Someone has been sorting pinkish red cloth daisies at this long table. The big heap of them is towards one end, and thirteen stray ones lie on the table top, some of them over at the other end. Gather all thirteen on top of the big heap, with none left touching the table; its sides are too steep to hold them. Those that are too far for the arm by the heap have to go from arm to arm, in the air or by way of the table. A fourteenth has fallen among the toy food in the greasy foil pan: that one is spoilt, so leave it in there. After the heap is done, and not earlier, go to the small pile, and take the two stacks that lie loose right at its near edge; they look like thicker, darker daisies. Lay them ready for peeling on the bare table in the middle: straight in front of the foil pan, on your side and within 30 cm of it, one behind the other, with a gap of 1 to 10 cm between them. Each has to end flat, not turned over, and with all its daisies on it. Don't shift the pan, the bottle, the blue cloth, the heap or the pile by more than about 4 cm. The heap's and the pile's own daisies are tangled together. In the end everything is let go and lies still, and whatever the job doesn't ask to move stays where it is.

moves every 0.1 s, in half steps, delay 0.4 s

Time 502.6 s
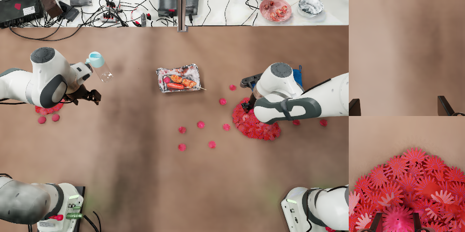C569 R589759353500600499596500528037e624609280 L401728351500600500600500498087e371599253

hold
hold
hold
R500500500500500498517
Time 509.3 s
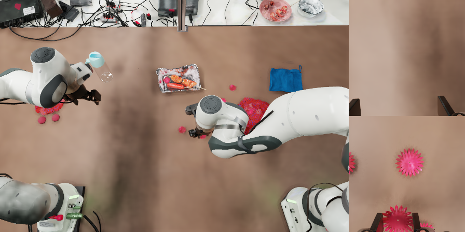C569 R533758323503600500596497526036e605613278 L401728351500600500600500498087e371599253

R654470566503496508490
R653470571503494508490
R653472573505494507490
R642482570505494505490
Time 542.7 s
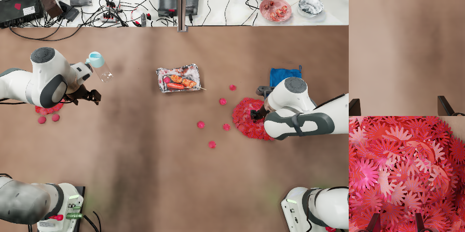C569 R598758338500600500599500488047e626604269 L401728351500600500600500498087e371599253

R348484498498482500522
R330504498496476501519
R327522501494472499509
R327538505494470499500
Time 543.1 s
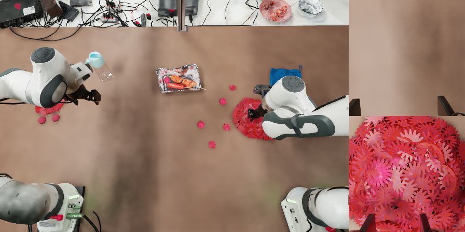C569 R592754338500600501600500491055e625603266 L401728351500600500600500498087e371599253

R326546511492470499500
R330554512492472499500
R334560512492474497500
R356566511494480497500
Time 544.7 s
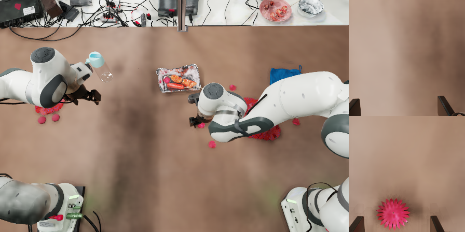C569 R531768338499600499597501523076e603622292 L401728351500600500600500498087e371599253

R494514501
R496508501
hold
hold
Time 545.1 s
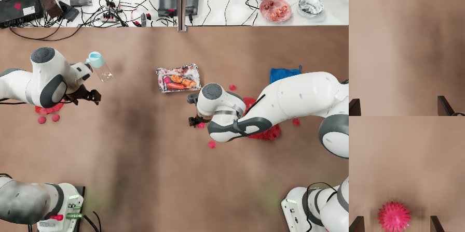C569 R530769339500600500597500523076e602623292 L401728351500600500600500498087e371599253

R502496502
R502496500
R502496500
R502496498
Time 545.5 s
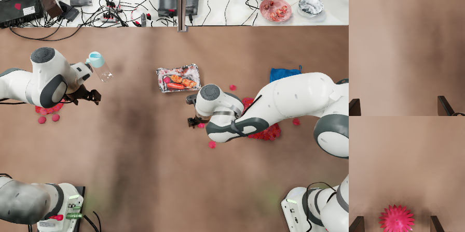C569 R529771339500600499597500523076e601624293 L401728351500600500600500498087e371599253

R502496498
R502496498
R502496498
R502496498
R502498498500500500460
R502498498500500500460
R502498498500500500460
R502498498500500500460
R502498498500500500460
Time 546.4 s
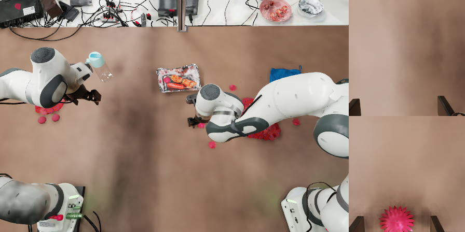C569 R529771339500600500597500523074e601624293 L401728351500600500600500498087e371599253

R502498498500500500460
R504498497500500500462
R504498497500500500462
R504498497500500500462
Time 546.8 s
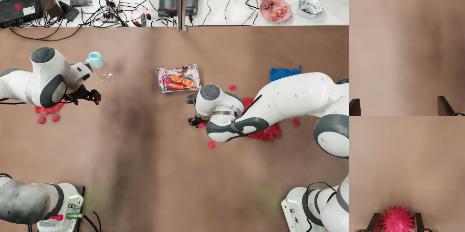C569 R529771339500600500597500523040e601624293 L401728351500600500600500498087e371599253

hold
hold
hold
hold
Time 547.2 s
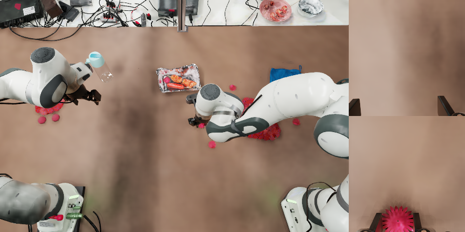C569 R529771339500600500597500523038e601624293 L401728351500600500600500498087e371599253

hold
hold
hold
hold
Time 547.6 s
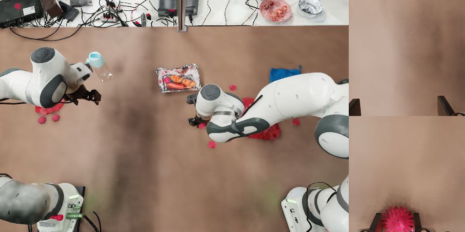C569 R530770339500600500597500523038e601624292 L401728351500600500600500498087e371599253

R504484501
R506470501
R533446506
R559430506
R598424509
R625424512496496497490
R643434511496496497490
R650442508496494497490
R650450506496494497490
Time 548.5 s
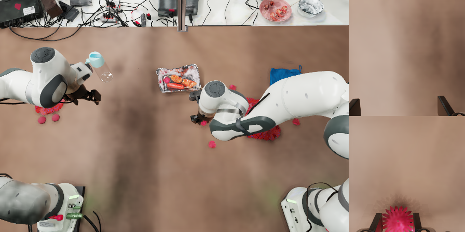C569 R533764341498600501598501522038e605620290 L401728351500600500600500498087e371599253

R646454505496494499490
R644456507496494499490
R640458510498494498490
R641470512498494500490
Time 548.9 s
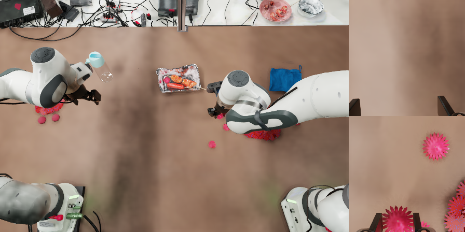C569 R556755346500600501598500521038e616611282 L401728351500600500600500498087e371599253

R639482512498494500490
R612508509496494501490
R586530509498494502490
R545540506498494502490
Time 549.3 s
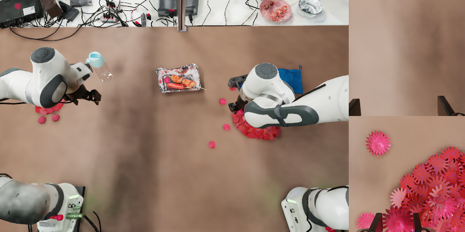C569 R578750349500600501598499521038e623606275 L401728351500600500600500498087e371599253

R517544508499494504490
R499538510498494502490
R494532513500492502490
R494522515500494502490
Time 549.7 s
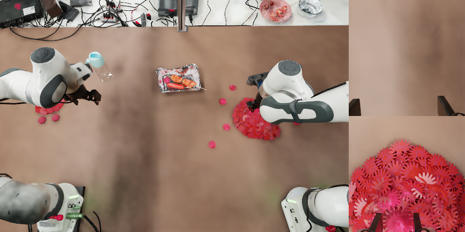C569 R594752350502600500598498520038e627605272 L401728351500600500600500498087e371599253

R494516515
R494510515
R494508515
R494508515
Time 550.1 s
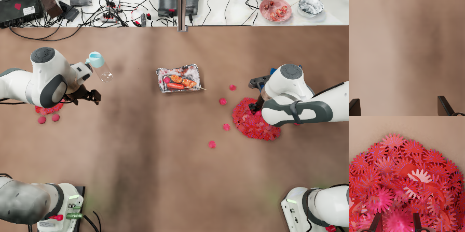C569 R596756349501600500598499521038e627606275 L401728351500600500600500498087e371599253

R494508515
R494508513
R494506513
R493504511
R495502507
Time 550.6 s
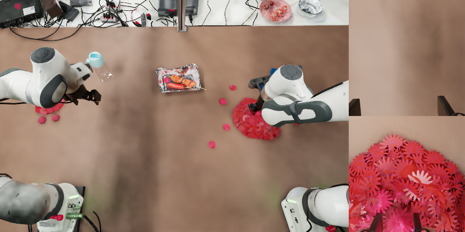C569 R596757349501600500598499521038e627606276 L401728351500600500600500498087e371599253

R496500503
hold
hold
R502496498
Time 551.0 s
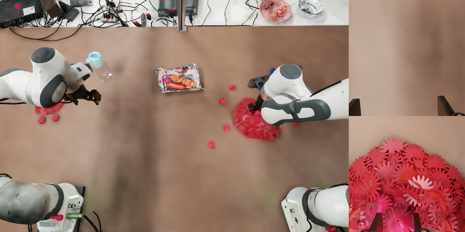C569 R596758351500600500597500522038e627607277 L401728351500600500600500498087e371599253

R502496498
R502496498
R502496498
R502496498
R502496498
R502496498
R502496498500500500516
R502494498500500500516
R497482492500500500516
R490468489500500500510
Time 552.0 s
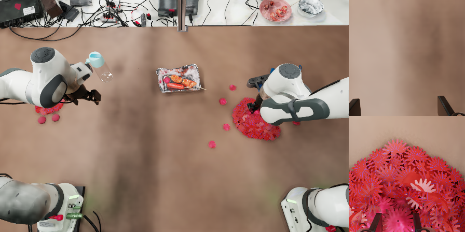C569 R595758351500600500597500523038e627607278 L401728351500600500600500498087e371599253

R464462469
R435460448
R403474424498500500522
R386490404498502500522
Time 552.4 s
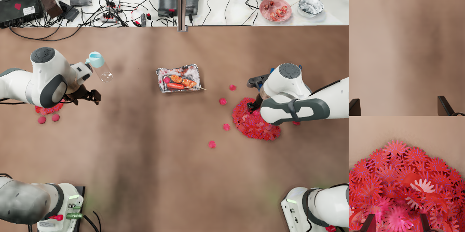C569 R595757352500600500597500523053e627607277 L401728351500600500600500498087e371599253

R379508395500504498518
R381518395500506498508
R382526399500508500500
R383530407502508500500
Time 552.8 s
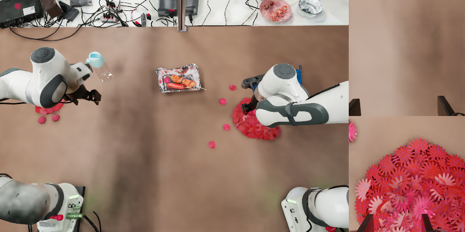C569 R585753347500600500597500526062e625605272 L401728351500600500600500498087e371599253

R383540413502506502500
R380550415502506502500
R389560426500506502500
R397566439499506504500
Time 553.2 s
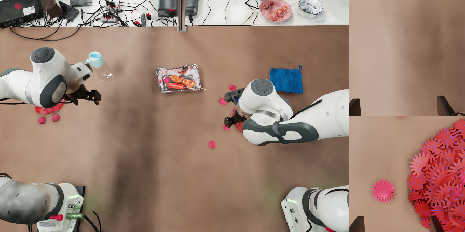C569 R567754331501600499597500526076e620605269 L401728351500600500600500498087e371599253

R420568458499506504500
R438568474499508504500
R458562489499508504500
R469554496499506504500
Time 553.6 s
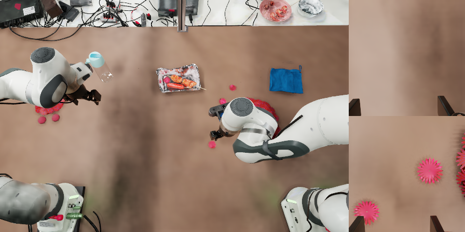C569 R551758318502600500596498526076e614607271 L401728351500600500600500498087e371599253

R478542499499506504500
R480532499501506504500
R482524498501506504500
R484518498501506504500
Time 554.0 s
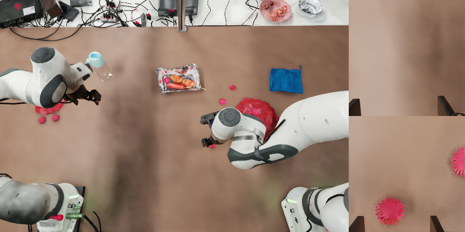C569 R544766313502600500597498526076e608611277 L401728351500600500600500498087e371599253

R483514496501506504500
R486512498501504504500
R485512496
R485514496
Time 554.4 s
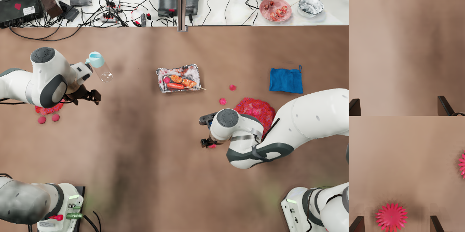C569 R543769313502600500597498525076e607613280 L401728351500600500600500498087e371599253

R487512496
R492510497
R496506501
hold
hold
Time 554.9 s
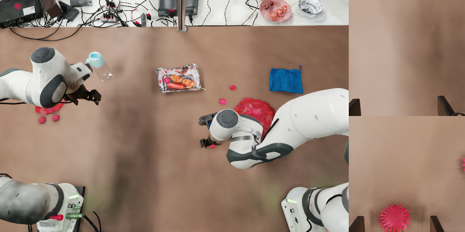C569 R542769313501600500597499524076e606613280 L401728351500600500600500498087e371599253

hold
hold
hold
R502498500500500500460
